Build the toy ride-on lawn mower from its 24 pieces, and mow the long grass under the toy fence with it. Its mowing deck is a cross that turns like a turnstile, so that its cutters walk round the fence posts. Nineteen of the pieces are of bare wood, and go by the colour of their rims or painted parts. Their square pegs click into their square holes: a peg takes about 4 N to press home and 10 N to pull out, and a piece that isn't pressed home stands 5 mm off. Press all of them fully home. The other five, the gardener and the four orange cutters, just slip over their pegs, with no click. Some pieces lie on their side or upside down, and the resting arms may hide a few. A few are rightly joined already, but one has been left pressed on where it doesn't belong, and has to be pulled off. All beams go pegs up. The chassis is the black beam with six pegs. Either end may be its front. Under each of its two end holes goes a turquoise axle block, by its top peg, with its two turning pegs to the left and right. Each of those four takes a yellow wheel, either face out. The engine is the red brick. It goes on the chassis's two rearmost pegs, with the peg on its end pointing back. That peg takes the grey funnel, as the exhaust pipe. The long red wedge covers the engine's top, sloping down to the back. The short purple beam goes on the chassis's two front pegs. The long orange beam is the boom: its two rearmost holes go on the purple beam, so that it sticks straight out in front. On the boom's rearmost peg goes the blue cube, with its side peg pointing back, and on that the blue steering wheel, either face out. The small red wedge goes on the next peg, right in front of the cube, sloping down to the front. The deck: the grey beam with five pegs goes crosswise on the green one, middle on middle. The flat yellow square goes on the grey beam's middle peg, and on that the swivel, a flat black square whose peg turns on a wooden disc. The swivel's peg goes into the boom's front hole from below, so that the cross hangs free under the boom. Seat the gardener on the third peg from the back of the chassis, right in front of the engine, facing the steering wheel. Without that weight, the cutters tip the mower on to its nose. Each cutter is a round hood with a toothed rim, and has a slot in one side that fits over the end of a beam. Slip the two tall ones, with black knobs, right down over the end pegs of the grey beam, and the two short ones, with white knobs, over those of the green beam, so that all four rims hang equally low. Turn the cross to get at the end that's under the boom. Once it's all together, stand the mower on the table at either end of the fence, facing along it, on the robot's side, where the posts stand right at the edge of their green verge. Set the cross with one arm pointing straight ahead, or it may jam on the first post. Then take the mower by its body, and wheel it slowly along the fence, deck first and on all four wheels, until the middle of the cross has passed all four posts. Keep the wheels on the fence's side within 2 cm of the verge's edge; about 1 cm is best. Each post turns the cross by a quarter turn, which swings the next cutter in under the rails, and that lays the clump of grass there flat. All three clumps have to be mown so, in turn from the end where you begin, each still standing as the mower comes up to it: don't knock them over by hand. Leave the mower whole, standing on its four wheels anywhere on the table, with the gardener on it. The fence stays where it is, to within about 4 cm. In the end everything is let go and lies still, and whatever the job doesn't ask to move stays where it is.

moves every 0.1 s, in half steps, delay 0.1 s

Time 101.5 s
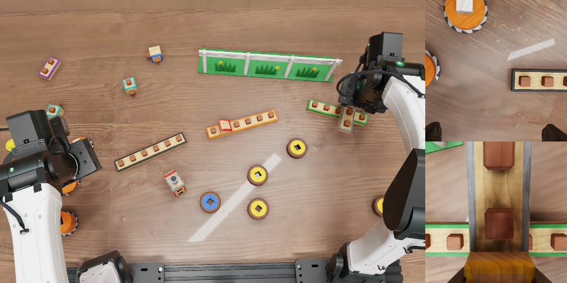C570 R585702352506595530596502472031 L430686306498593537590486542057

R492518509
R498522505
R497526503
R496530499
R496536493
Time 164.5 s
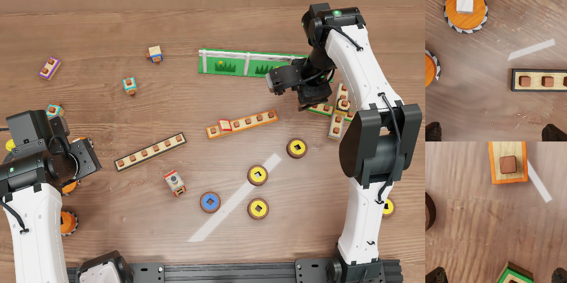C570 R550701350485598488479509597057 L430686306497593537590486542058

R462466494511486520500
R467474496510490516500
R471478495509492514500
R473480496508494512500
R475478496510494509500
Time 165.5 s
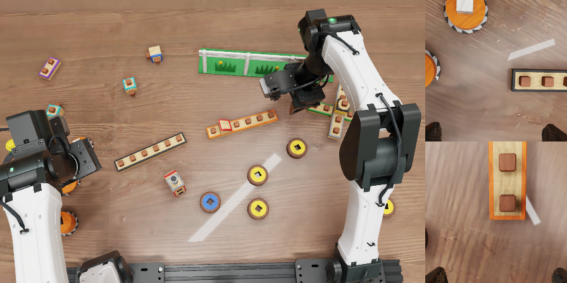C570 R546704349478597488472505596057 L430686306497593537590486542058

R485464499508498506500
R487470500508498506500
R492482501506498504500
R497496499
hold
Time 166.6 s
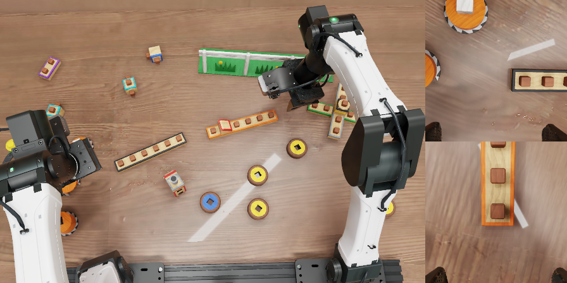C570 R543702350475597494469498595057 L430686306497593537590486542058

R478582480489502498500
R482576479486504496500
R488574483488504496500
R491576486489506498500
R497566484488506496500
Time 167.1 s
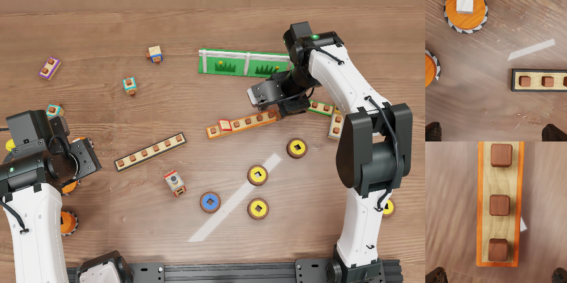C570 R538713348475597493468498595057 L430686306497593537590486542058

R499558484486506496500
R496552489489504498500
R497554491490504497500
R498552488489504498500
R499546485489504498500
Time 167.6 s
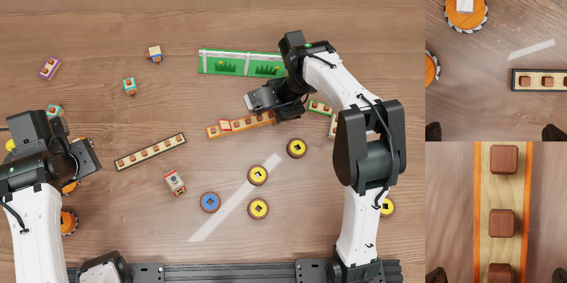C570 R537719347475597492468499595057 L430686306497593537590486542058

R502538489490504497500
R502532489490504497500
R504528494492506496500
R507524502495506498500
R510522505496508499500
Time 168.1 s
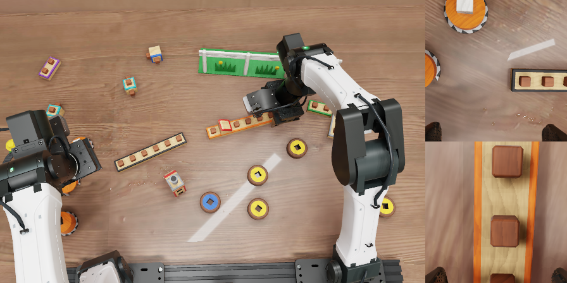C570 R537720347475597493468499595057 L430686306497593537590486542058

R510522505496506499500
R511522502495506498494
R509522501495506498494
R508522499495506498500
R510522499493506498500
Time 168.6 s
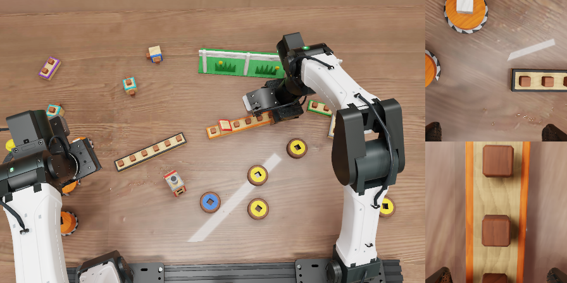C570 R537720348475597494468497595052 L430686306497593537590486542058

R511522496493506498500
R511522496493506498500
R509520497493506498494
R508518497493504498494
R508510499
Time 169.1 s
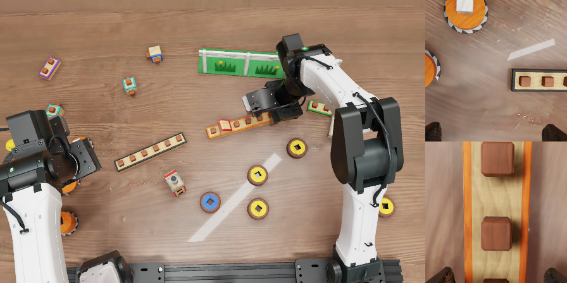C570 R537722348475597492470500595047 L430686306497593537590486542058

R505502502
R501496504
R499494504
R499494504502500499495
R499494504502500499495
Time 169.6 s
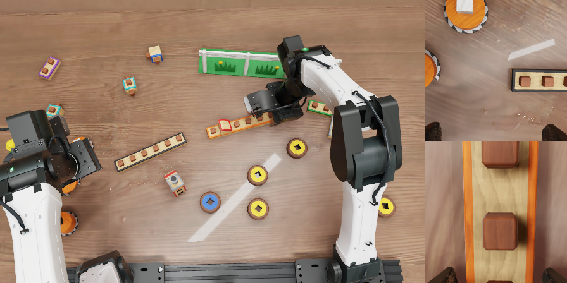C570 R538723348475596491471501596045 L430686306497593537590486542058

R499494504
R499494504
R499494504
R499496503
R501498502502500499460
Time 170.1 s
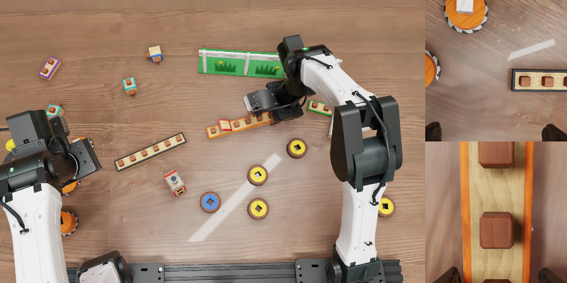C570 R537723348475596492471501596043 L430686306497593537590486542058

R500498500502500499460
R500498500502500499470
R500498500502500499470
R500498500502500499470
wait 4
R499480504504500501490
R498460513507500502490
R499444511507500502490
R496430512507500502490
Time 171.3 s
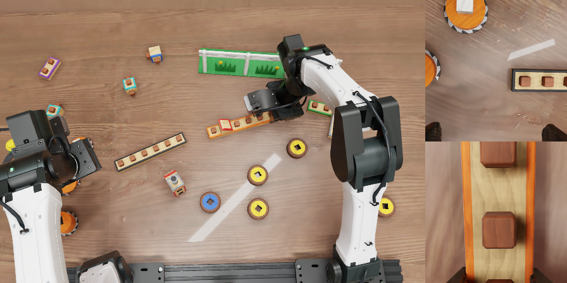C570 R538721348476597491471502596032 L430686306497593537590486542058

R495416510508502504490
R498410505506504504490
R522400509506514504490
R547394520508524506490
R571412529513530506490
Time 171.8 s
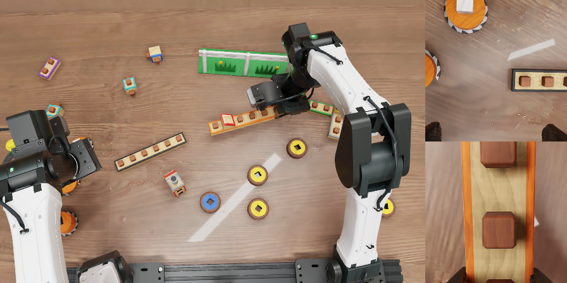C570 R542707347477597491477503597032 L430686306497593537590486542058

R580432530513532506490
R575452521508530506490
R572462513506528504490
R574462513506528504490
R575460510508528504490
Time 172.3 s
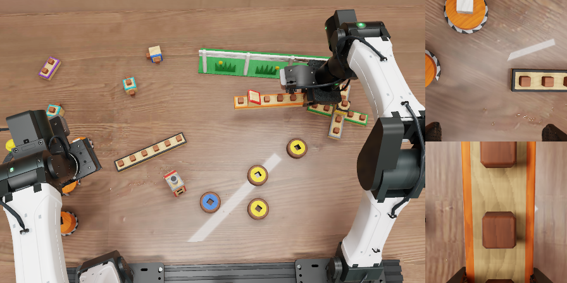C570 R559700351476597500499499600032 L430686306497593537590486542058

R577460508508528504490
R578460505508528504490
R573464505508526504490
R547470503506518504490
R537474504508514504490
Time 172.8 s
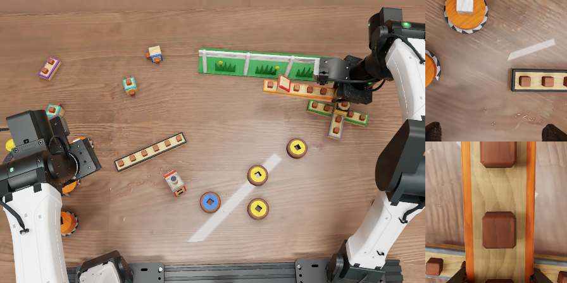C570 R576697351477597507518498598032 L430686306497593537590486542058

R533476504508512504490
R535476503508514504490
R532478502506512504490
R516490503506508504490
R506496504506504504490
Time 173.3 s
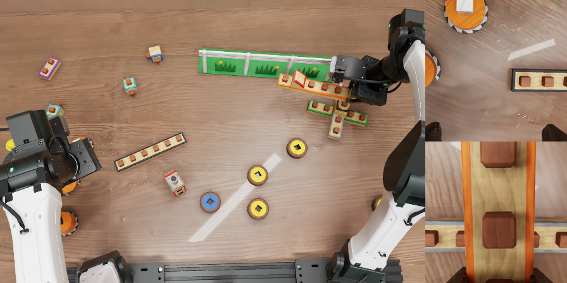C570 R583696351478597509526497596032 L430686306497593537590486542058

R499502503506502504490
R497506499
R497506499
R500506500
hold
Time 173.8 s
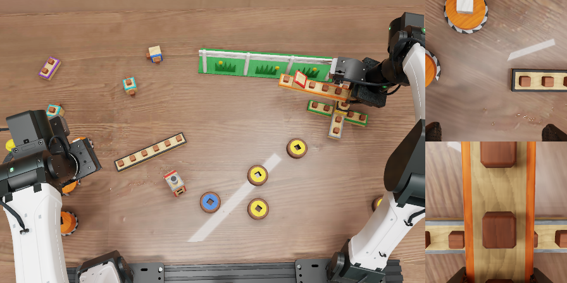C570 R583699352478597510527496596032 L430686306497593537590486542058

R497496499
R497492499
R497492499
R496490501
R496490501
R496490501
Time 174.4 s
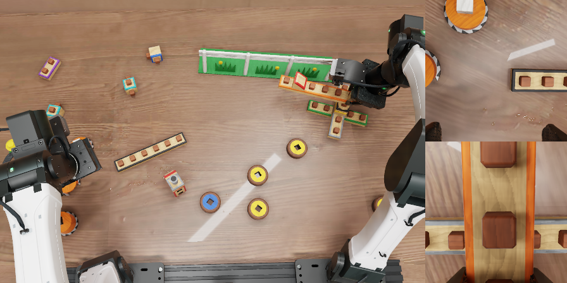C570 R583700351478597510527496596032 L430686306497593537590486542058

R496492501
R496496501
hold
hold
hold
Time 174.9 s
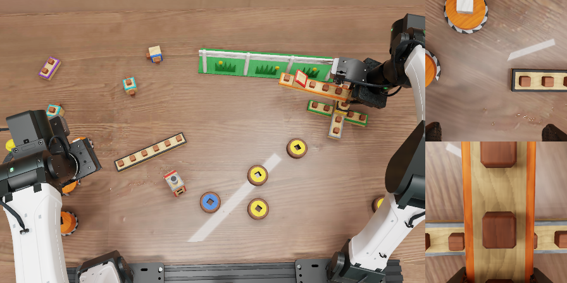C570 R583699352476596512528495596032 L430686306497593537590486542058

hold
hold
R500506500
R500514500496500501490
R501514497
R501518497
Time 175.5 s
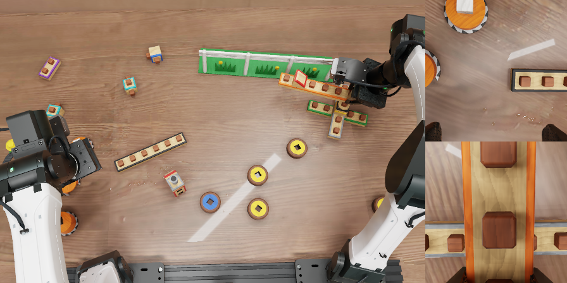C570 R583699352476596512528495596032 L430686306497593537590486542058

R501524497492500501490
R501524497492500501490
R502522499492500501490
R502522499494500500490
R502522499494500500490
R501522497492500501490
R501522497492500501490
R502522499494500500490
R503512501
hold
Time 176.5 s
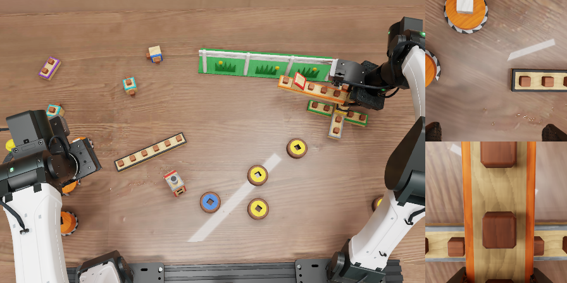C570 R583702351475596509528498596032 L430686306497593537590486542058

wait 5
R501498504
R501498504
R501498502
hold
hold
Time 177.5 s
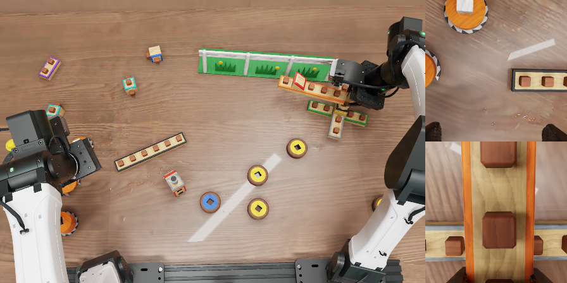C570 R583702352476597510528497596032 L430686306497593537590486542058

R496502499
R492504496498500501490
R492504496
R492504496
R494504496
R494504496
R494504496
R494504496
R496504495
R496504495
R496504495
R496504495
R496504495
R497502497
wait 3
R497504499
R497508499498498501490
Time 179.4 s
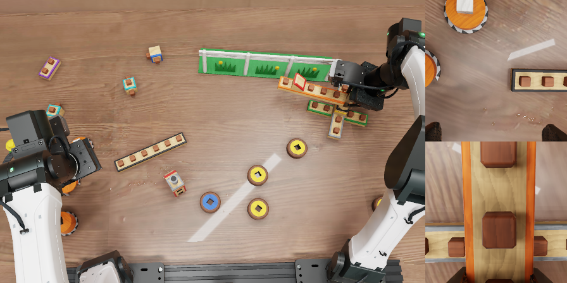C570 R583703351475597508528499596032 L430686306497593537590486542058

R497510499
R500512500496500501490
R500516500
R500520500
R500518500496500501490
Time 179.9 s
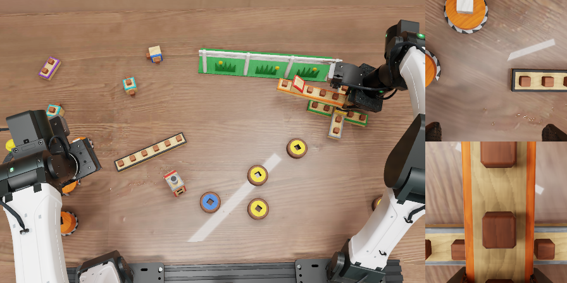C570 R583704350475597507528500596032 L430686306497593537590486542058

R499522498494500502490
R503528497
R505536496496500501490
R507548489491500499490
R509560478485500499490
R510576467478500497490
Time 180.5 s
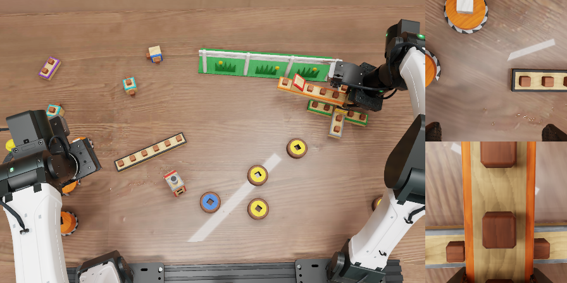C570 R583704351476597509528498596032 L430686306497593537590486542058

R514590459471500495490
R514588461471500495490
R513586464473500496490
R513586464473500496490
R509568471478500499490
R506550481485500501490
R504538486490500501490
R501530491492500503490
R503530490492500503490
R503530490492500503490
R503530490492500503490
R503530490492500503490
R503530490492500503490
R503530490492500503490
R503530490492500503490
R503530490492500503490
R499524492492498503490
R497518492494498502490
R496510495
R497504497
R497498499498498501490
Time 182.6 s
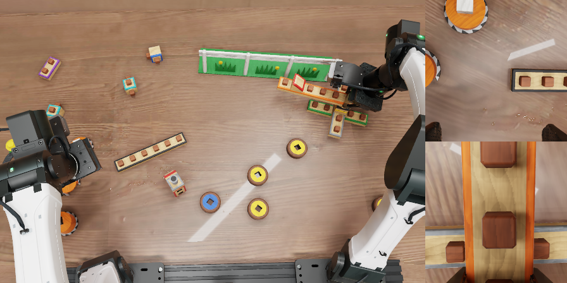C570 R583704351475597509528498596031 L430686306497593537590486542058

R498490505
R499484509504498499490
R499478511
R505468513510500499490
R512458517512502498490
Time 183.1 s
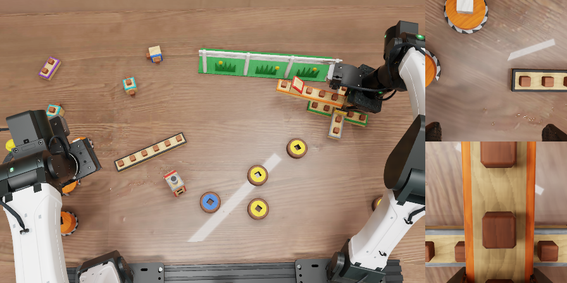C570 R582704350475597507528500596031 L430686306497593537590486542058

R510458518514502497490
R510460518514502497490
R510462516512502498490
R510462516512502498490
R510462518512502498490
R510460518512502498490
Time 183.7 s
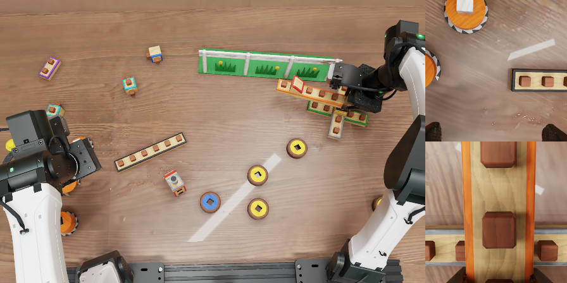C570 R582703350475597508528499596031 L430686306497593537590486542058

R506466513510500499490
R504474507508500499490
R503488503
R503496501
hold
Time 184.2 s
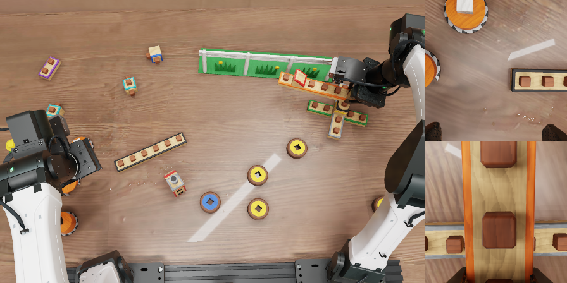C570 R583699352476596512528495596031 L430686306497593537590486542058

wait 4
R500508500498500501490
R501514497
R501514497496500501490
R500520494494500502490
R500526494492500501490
R500528494492500501490
R500528494492500501490
R500528494492500501490
R500528494492500501490
R498528494492498501490
R498526494492500501490
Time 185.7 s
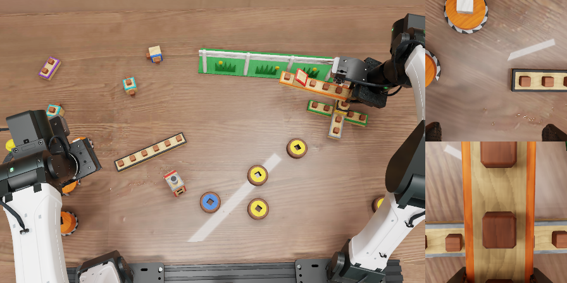C570 R583699352476596512529495596031 L430686306497593537590486542058

R500522494494500500490
R499514496
R500508494
R500508494
R500508494
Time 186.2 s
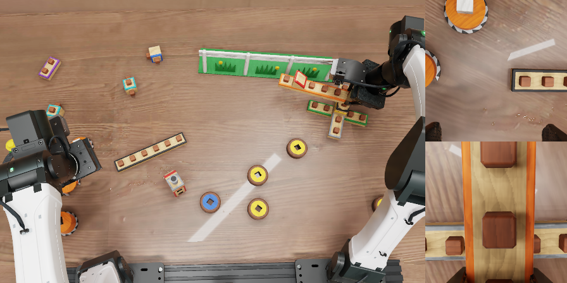C570 R583701352475596510529497596031 L430686306497593537590486542058

R501506496
R499504498
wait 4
R496502501499498503490
R492506503
R493504504
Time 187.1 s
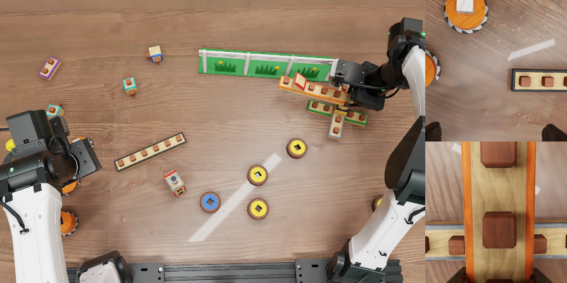C570 R583703351475597508529499596031 L430686306497593537590486542058

R495498504
R497494503
R497494503
R497494503
R497494503
R497494503
R497494503
R497494503
R498494505
R498496505
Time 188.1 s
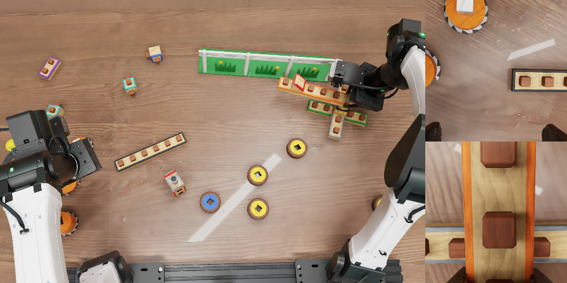C570 R583703351475596508528500596031 L430686306497593537590486542058

R499496504
R499496504
R499496503
R499496504
R499496503
R499496504
R501496502
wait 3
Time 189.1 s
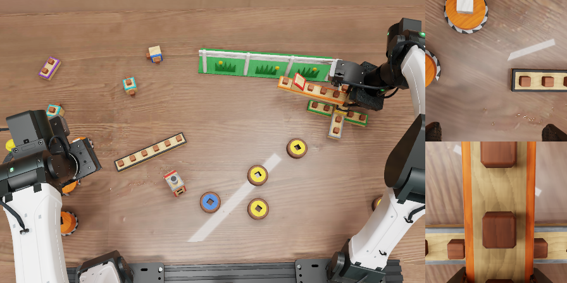C570 R583703351474596508528499596031 L430686306497593537590486542058

R500504500
R500508500497500499490
R499514498
R499518498494500500490
R499524496492500501490
R501526496492500501490
R501528496496500499490
R502534493497500497490
R505546484490500495490
R506560473484500495490
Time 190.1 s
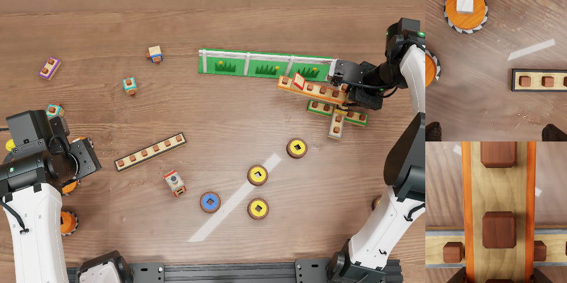C570 R583704353475596510528498596031 L430686306497593537590486542058

R507576459475500494490
R509590453470500491490
R510590454470500493490
R510588454470500493490
R508588455472500493490
R507572464477500495490
R504554473484500497490
R500540481489500498490
